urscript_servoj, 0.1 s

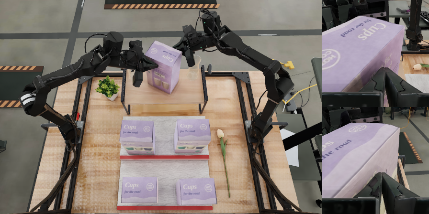R joints -45 103 95 -19 -46 -14, 273 -29 335, -5 95 -30, 100 2 -10, 0. L joints 35 87 78 -14 29 14, 192 38 338, 6 -94 -33, -100 -5 -4, 0. Camera -303 11 1023, 42 1 -91, 0 -100 -1
servoj([-0.7904, 1.7976, 1.6612, -0.3394, -0.8086, -0.2473]) # right
rq_move(255) # right
servoj([0.6057, 1.5199, 1.3645, -0.2519, 0.5108, 0.2409]) # left
rq_move(255) # left

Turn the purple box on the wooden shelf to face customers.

servoj([-0.7737, 1.7959, 1.6724, -0.3469, -0.8092, -0.2378]) # right
servoj([0.6094, 1.5424, 1.4052, -0.2700, 0.4961, 0.2421]) # left
